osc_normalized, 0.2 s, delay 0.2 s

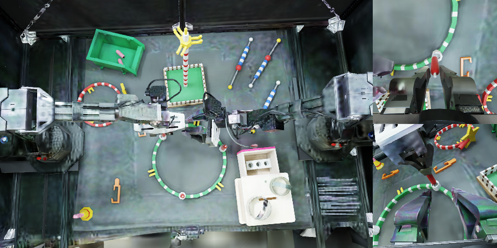R 30 -3 111, 4 92 -40, 94 -17 -29, 29. L 16 87 100, 1 -1 -100, -3 100 -1, 13. Camera -165 19 1052, 21 -1 -98, -4 -100 0

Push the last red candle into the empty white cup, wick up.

[0.001, -0.005, 0.002, 0.000, 0.000, 0.000, -0.01, 0.000, -0.001, -0.001, 0.000, 0.000, 0.000, 1.00]
